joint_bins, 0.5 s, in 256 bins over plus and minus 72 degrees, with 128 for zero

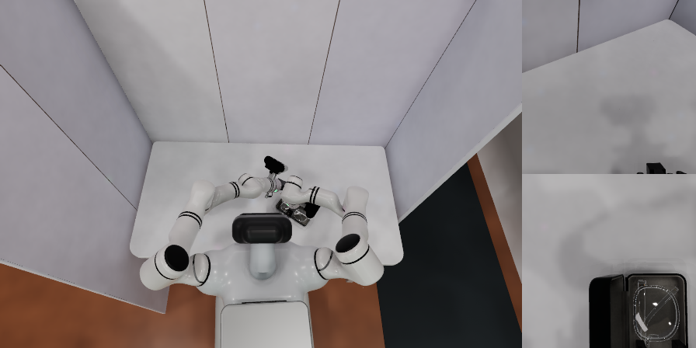R joints 51 104 -136 -77 -137 -82 10, 331 -152 34, 14 -10 -98, -78 61 -17, 32. L joints -78 -118 153 38 94 20 -192, 432 -146 75, 34 -54 -77, -69 -70 19, 0. Camera -183 6 1336, 48 -2 -88, -5 -100 -1

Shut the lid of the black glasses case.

130 121 133 103 133 109 139 119 128 128 128 128 128 128 128 0
